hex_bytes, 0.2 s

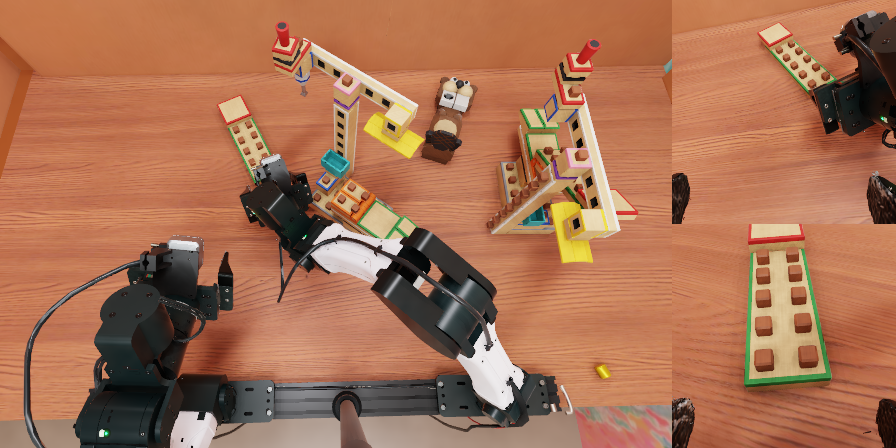R -137 733 354, -36 51 78, 92 4 39, 83. L -215 569 152, -2 51 86, 99 15 -6, 89. Camera 796, 0 94 34, 100 0 0

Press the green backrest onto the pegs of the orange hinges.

7DB80385A8057FA7B421880F8018177F281E7670EC
